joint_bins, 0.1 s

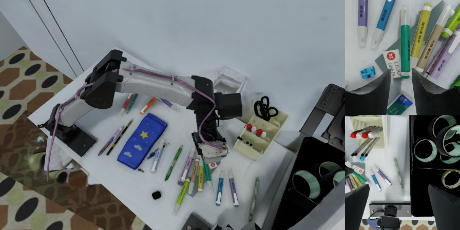R joints -10 86 111 -86 -5 -10, 281 -354 318, 49 -1 -87, 1 -100 1, 87. L joints -56 137 117 -58 42 77, 207 -156 60, -46 -50 -73, -69 72 -6, 30. Camera -36 -187 717, 40 28 -87, 58 -82 0

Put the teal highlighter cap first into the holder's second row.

128 128 128 128 128 128 255 128 130 129 127 128 128 89
